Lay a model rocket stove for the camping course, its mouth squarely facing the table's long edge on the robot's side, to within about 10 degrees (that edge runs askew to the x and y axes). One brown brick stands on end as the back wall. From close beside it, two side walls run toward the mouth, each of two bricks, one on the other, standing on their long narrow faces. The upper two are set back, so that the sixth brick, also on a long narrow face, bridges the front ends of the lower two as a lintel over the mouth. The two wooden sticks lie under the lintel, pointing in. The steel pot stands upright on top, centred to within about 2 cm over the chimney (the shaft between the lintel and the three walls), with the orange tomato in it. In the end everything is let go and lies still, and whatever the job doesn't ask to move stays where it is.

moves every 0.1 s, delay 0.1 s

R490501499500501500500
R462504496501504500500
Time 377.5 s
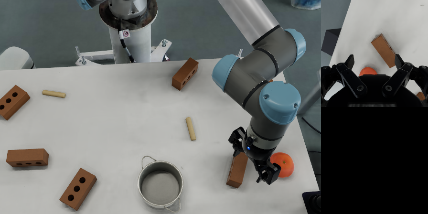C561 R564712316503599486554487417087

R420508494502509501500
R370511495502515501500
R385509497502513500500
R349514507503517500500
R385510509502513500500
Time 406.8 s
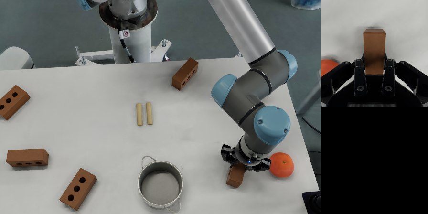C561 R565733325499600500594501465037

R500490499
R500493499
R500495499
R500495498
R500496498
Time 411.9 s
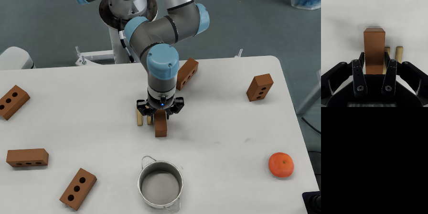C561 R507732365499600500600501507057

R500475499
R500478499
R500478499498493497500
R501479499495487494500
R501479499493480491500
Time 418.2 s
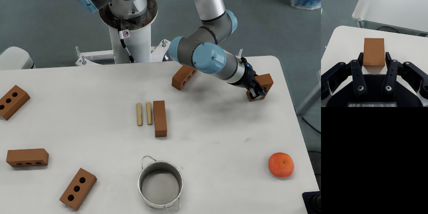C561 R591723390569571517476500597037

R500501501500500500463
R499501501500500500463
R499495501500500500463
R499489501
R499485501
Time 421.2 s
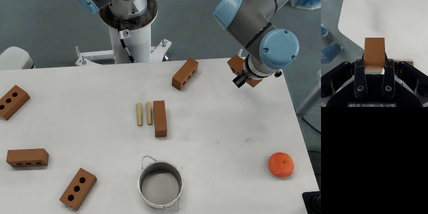C561 R572699386506590544579469552037

R492489498507510510490
R496493499504506506490
R498495499502503503490
R499497499
R499497499
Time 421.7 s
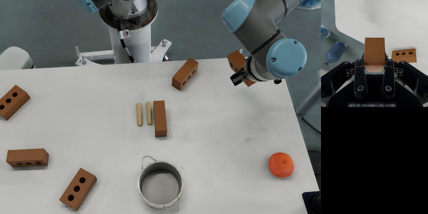C561 R570697386502587549586474543037

R499498499
hold
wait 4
R490504493500501501490
R462514474502505505490
R419528451504511512490
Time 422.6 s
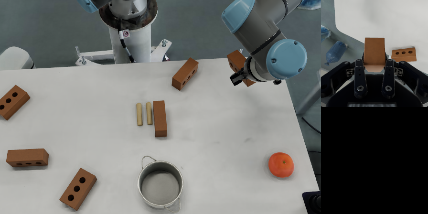C561 R568697384502587549587474542037

R370542432508517518490
R384537442508515516490
R411527458506511512490
R387531460509513514490
R357536461512516517490
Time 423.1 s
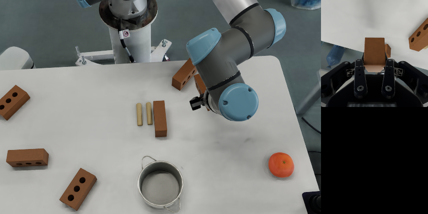C561 R538707368497583555595485528037

R375531468511513514490
R404523479509510511490
R394524485511511510490
R389524491512511510490
R395522494511511509490
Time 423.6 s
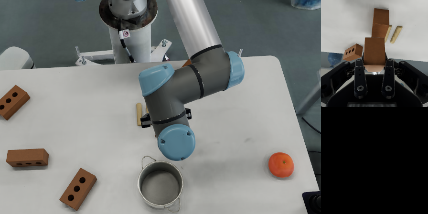C561 R506715361494577563599494516037

R420516497509508507490
R449510500506505504490
R472505500503502502490
R486503501
R494502500
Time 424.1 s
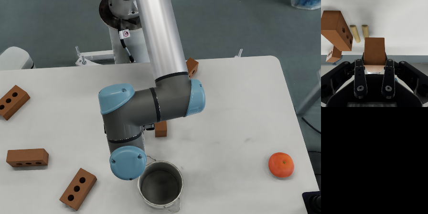C561 R484719360495571570600500508037

R497501500
hold
hold
hold
hold
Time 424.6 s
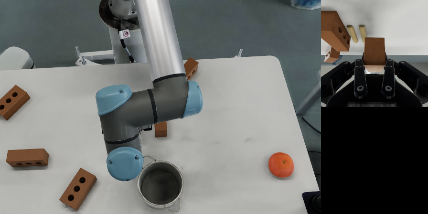C561 R483719360494571570600500508037

hold
R501506500
R501512500
R501517500
R501522501
R501522501
R501524501
R501524500
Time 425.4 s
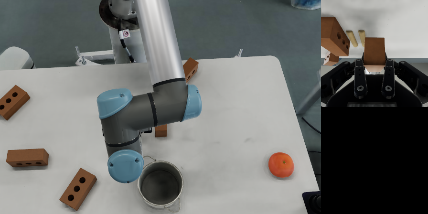C561 R483725360494571570600500508037

R501525500
R501525500
R501524501
R501520501
R501515501
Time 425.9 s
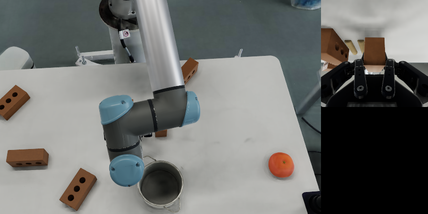C561 R483732360494571570600500508037

R501511501
R500508501
R500505501
R500504500
R500501500500501500514
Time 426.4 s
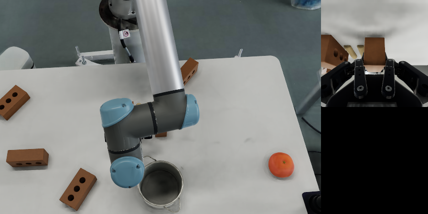C561 R483734360494571570600500508037

R500500500500501500510
R501498500500500500510
R500496500500500500510
R500490500500500500535
R500485500500500500527
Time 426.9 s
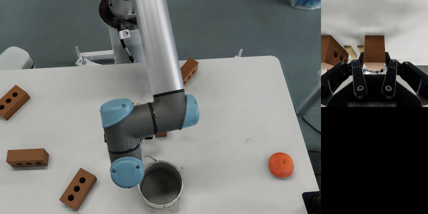C561 R483734360495571570600500508047

R500480500500500500527
R500476500500500500527
R500474500500500500513
R500473500
R500473500
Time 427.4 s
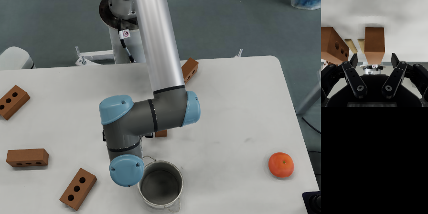C561 R483728360494570571600500508074

R500474500
R500480499
R500486499
R500491499
R500494500
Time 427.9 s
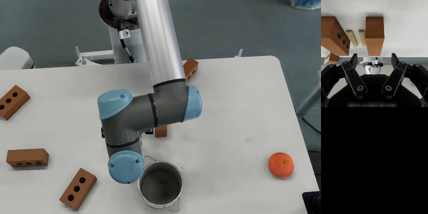C561 R483723360494570571600500508074

R500496500
R500497500
hold
hold
hold
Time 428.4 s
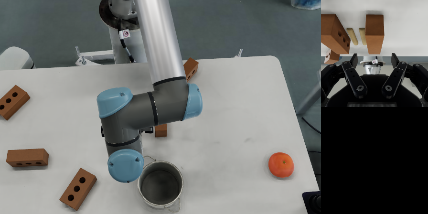C561 R483722360494571571600500508074

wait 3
R492502498500502500500
R471503494500506500500
R440504490500512500500
R402506488500520500500
R365508492500526501500
R385507495500522501500
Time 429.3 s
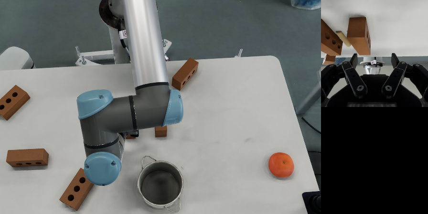C561 R467722357503571570600500496074

R364508505500526500500
R399506507500519500500
R377508518501524500500
R359509531501527500500
R384508528501523500500
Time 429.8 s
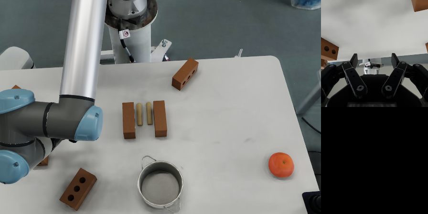C561 R430724359520571568596500472074

R373509540501525500500
R377509548500524500500
R405507540500519500500
R413507542500517500500
R434506535500513500500
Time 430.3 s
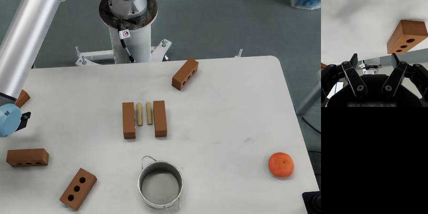C561 R394726371535571561586500450074

R455504525500509500500
R472503516501506500500
R485502509501503500500
R493502505
R497502502
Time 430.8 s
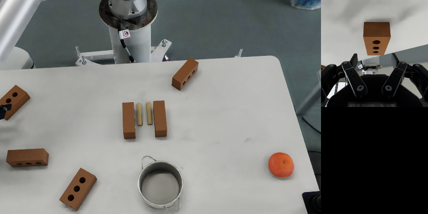C561 R384727377540571558582500443074

R499502501
R499502501
hold
hold
hold
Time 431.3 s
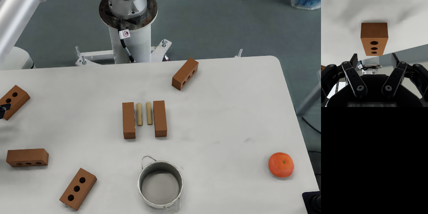C561 R383727378540571559582501443074

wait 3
R501506499
R501512499
R501517499
R501522500
R501524500
R501525500
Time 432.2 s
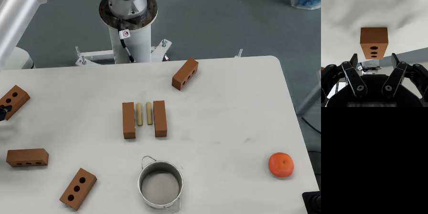C561 R383731378540571558582501443074

R501522500
R501518500500500500492
R501513500500500500492
R501509500500500500460
R501506500500500499460
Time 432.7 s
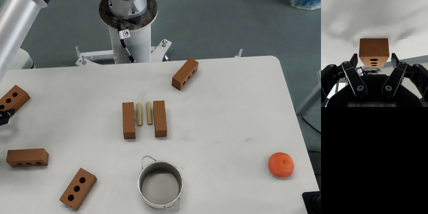C561 R383737378540571558582501443067

R501504500500500499460
R501502500500500499460
R501501499500500500460
R501501499500500500460
R500495500500500500460
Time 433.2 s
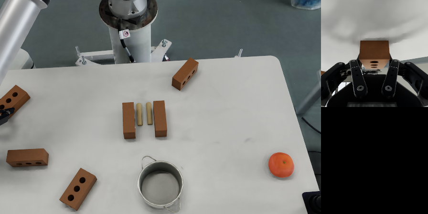C561 R383737378540571558582501443053

R500489500
R500485500
R500480499492498502490
R500478498484495504490
R499478498478493506490
R499478498473491507490
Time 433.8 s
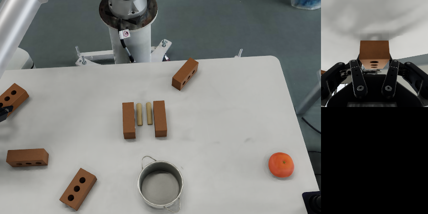C561 R383734378538574555583499444053

R499478498471490508490
R500477498470489508490
R500477498469489508490
R500477498469489508490
R500477498469489508490
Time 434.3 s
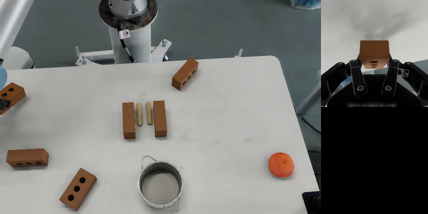C561 R383727377526591532589490456053

R499476498469489509490
R499476498469489509490
R499476498469489509490
R500476498469490508490
R500476498469490508490
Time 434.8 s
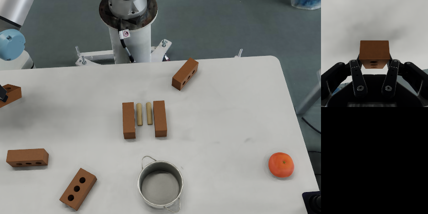C561 R382720376515599503595486470053

R500476498469489508490
R500475498469489508490
R500475498469489509490
R500475498469489509490
R500480499476492507490
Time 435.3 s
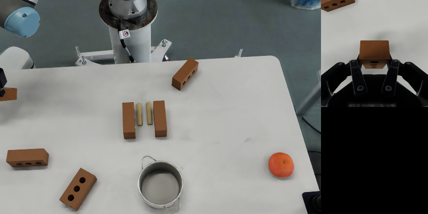C561 R382714375509597476598487484053

R500486500484494505490
R500491500491497503490
R500494500495498501490
R500496500
R500497500
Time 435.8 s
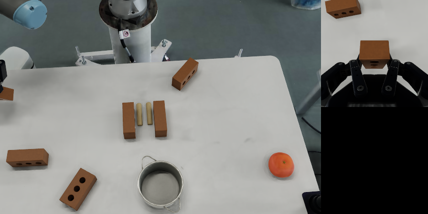C561 R382710375506592461599490492053

hold
hold
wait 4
R504502497
R516505486500500502490
R534509470500498504490
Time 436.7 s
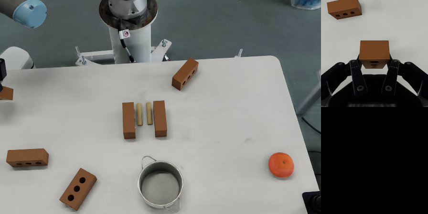C561 R383710375506591460599490492053

R558513452499497507490
R584516437497495509490
R609519426494495510490
R592515441495495508490
R609514440492495508490
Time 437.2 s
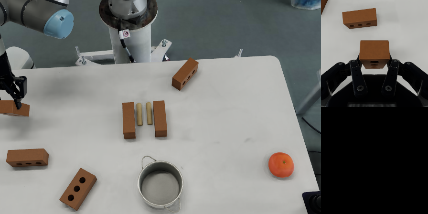C561 R401713360501591458600497495053

R626512443490495507490
R604509456491496506490
R623507458488496505490
R637504465486495503490
R611503475488496502490
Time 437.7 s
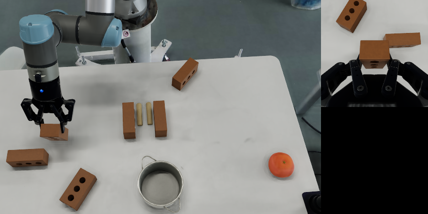C561 R437716343496586449600505500053

R624500481486496500490
R628498490485496498490
R601498495488497498490
R604496501487496496490
R597495506488496495490
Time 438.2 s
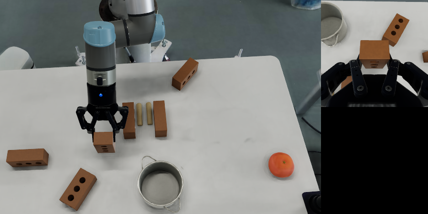C561 R473715338499578437600504504053

R590494509489496495490
R572495510491497495490
R549497508494498497490
R529498506496499498490
R515500503
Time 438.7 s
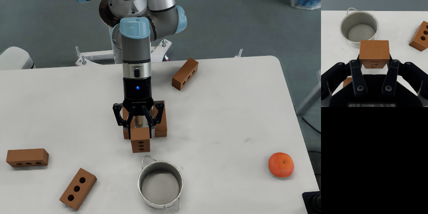C561 R495714340504571430600501507053

R508501502
R504501501
R502501501
hold
hold
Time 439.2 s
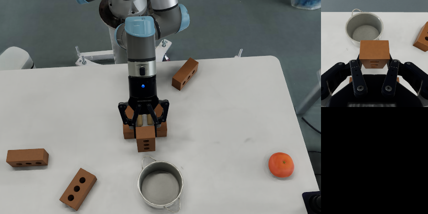C561 R497713340505570429600500507053

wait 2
R499503503
R499505506
R499509511
R499512514
R499514516
R499516517
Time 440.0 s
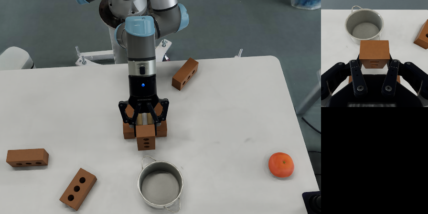C561 R496716343505570429600500507053

R498516518
R498516518
R498515517
R499513513
R499510509
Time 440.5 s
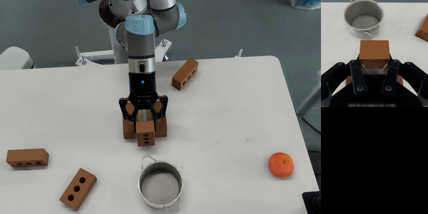C561 R496721348505570429600500507053

R500508505
R500506502
R500504501
R500502500
R500500500500500500514
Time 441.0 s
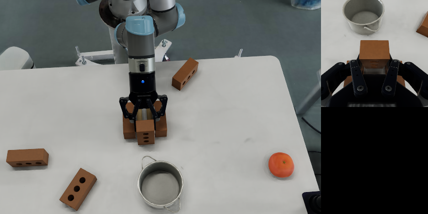C561 R496723349505570429600500507053

R500498500500500500510
R500497500500500500510
R500495500500500500510
R500489500500500500519
R500484500500500500511
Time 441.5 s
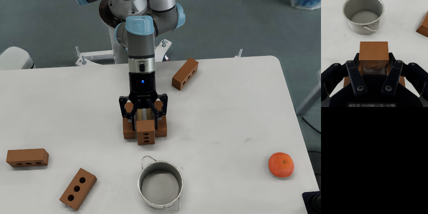C561 R496722349505570429600500507063

R500479499500500500512
R500476499500500500512
R500474499
R500474499
R500473499
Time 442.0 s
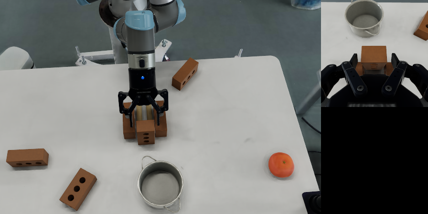C561 R496716350504571429600501507075

R500474499
R500476499500506500500
R499478500500511500500
R499480500500517500500
R499481500500520500500
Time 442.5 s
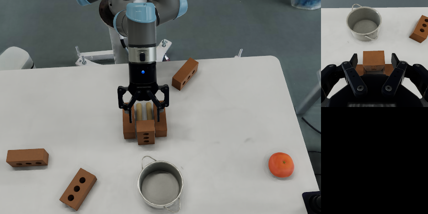C561 R496710349502571429600501503075

R500485500499516500500
R500489499499512500500
R500493499499507499500
R500495499499504499500
R500497499
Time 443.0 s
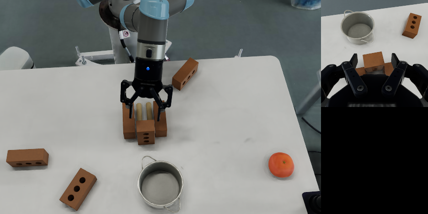C561 R495707350491571430599501488075

R500497500
R500498500
hold
hold
hold
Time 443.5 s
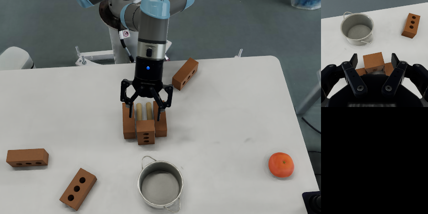C561 R495706349490570429599500486075

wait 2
R494503490501502501500
R475511465501508500500
R444526433501516500500
R408545405501524500500
R417540418500521500500
R394554414500524500500
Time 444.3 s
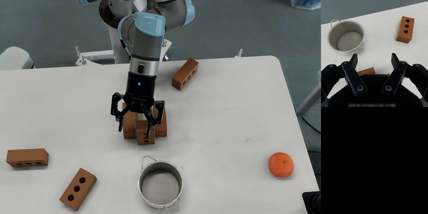C561 R482712333481571432596500473075

R418543439500518500500
R407550442500519500500
R417545455500516500500
R436535468500512500500
R457524480500508500500
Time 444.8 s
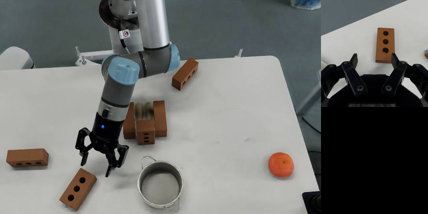C561 R456725315469571437590500455075

R476514490500504500500
R488508495
R494505498
R497503499
R498502500
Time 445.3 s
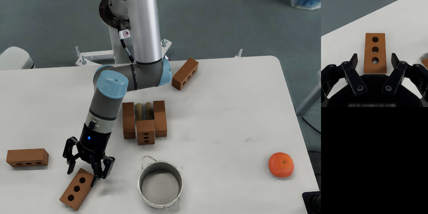C561 R450729313466571438588500452075

hold
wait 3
R501506500
R501512500
R501518500
R501522500
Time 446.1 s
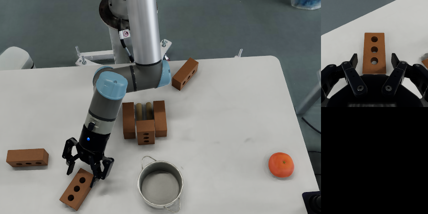C561 R450730313466571438588500452075

R501523500
R501519500500500500492
R501514500500500500492
R501509500500500500460
R501505500500500500460
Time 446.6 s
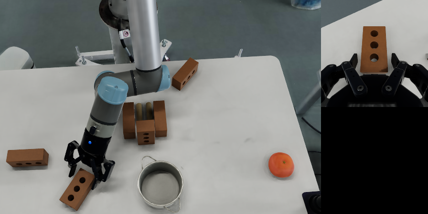C561 R450736313466571438588500452071

R501503500500500500460
R501501500500500500460
R501501500500500500460
R501501500500500500460
R501495500500500500460
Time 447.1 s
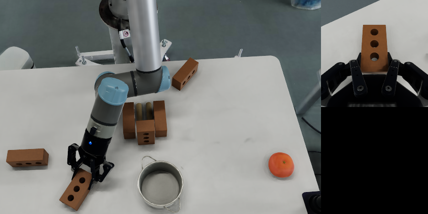C561 R450737313466570438588500452053

R501489500
R500483500
R500477500
R500477500
R500479503507500497490
